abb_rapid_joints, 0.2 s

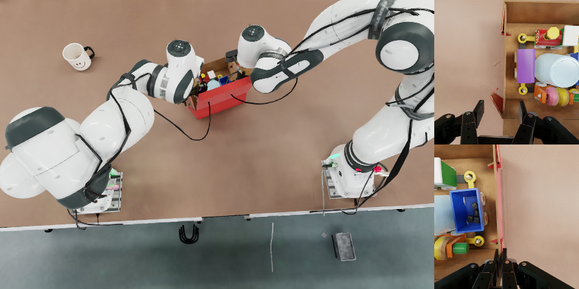R joints 15 18 34 -133 -17 146 46, 328 -119 81, -1 0 -100, 30 -95 -1, 6. L joints 41 -36 -101 -135 -49 132 -44, 268 104 123, 3 0 -100, 30 -95 1, 57. Camera -255 16 1139, 31 0 -95, -6 -100 -1
T_ROB_R: MoveAbsJ [15.0,18.2,34.4,-132.6,-16.9,146.5,45.6], vmax, fine, tool0;
T_ROB_R: g_MoveTo 6.2;
T_ROB_L: MoveAbsJ [41.1,-36.1,-101.0,-134.9,-48.9,131.7,-43.5], vmax, fine, tool0;
T_ROB_L: g_MoveTo 56.5;

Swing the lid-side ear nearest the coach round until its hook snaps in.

T_ROB_R: MoveAbsJ [15.1,18.1,34.6,-132.9,-16.7,146.6,45.8], vmax, fine, tool0;
T_ROB_R: g_MoveTo 0.1;
T_ROB_L: MoveAbsJ [41.1,-35.5,-100.8,-134.9,-48.3,130.2,-44.3], vmax, fine, tool0;
T_ROB_L: g_MoveTo 55.9;
